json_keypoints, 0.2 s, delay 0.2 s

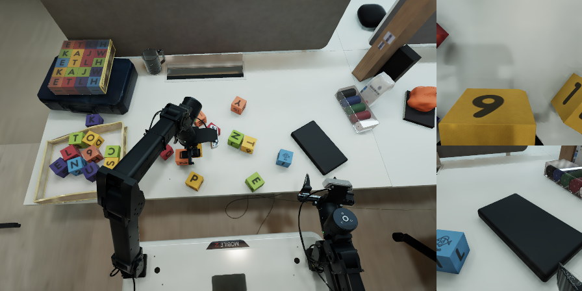R 239 -320 124, 96 -12 -26, -14 -99 -5, 88. L 376 105 99, 2 -16 -99, -100 -5 -1, 43. Camera 32 31 886, 41 -1 -91, -4 -100 0
{"right": {"points": [123.7, -304.6, 154.8, 246.3, -266.3, 126.5, 231.0, -372.8, 120.8]}, "left": {"points": [373.8, 123.5, 217.1, 344.4, 103.1, 98.3, 407.4, 106.3, 98.9]}}

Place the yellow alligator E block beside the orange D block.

{"right": {"points": [123.7, -304.6, 154.9, 246.3, -266.2, 126.6, 231.0, -372.8, 120.9]}, "left": {"points": [375.4, 122.3, 166.1, 347.8, 101.9, 47.8, 403.7, 102.8, 47.8]}}
